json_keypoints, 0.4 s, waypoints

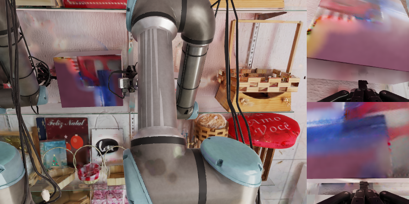R 689 20 133, 90 42 -13, 14 1 99, 0. L 674 355 134, 80 -52 -31, -39 -6 -92, 1. Camera -338 -59 421, 92 -5 -38, -5 -100 1
{"right": {"points": [581.1, -31.2, 148.5, 687.3, 19.4, 123.1, 690.1, 19.6, 143.0]}, "left": {"points": [578.0, 417.3, 170.5, 669.7, 354.3, 124.3, 677.7, 355.5, 143.3]}}

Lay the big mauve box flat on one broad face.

{"right": {"points": [584.8, -23.8, 148.2, 691.2, 26.8, 122.9, 693.9, 27.0, 143.1]}, "left": {"points": [582.4, 410.6, 169.6, 674.3, 347.9, 123.6, 682.0, 348.7, 142.0]}}
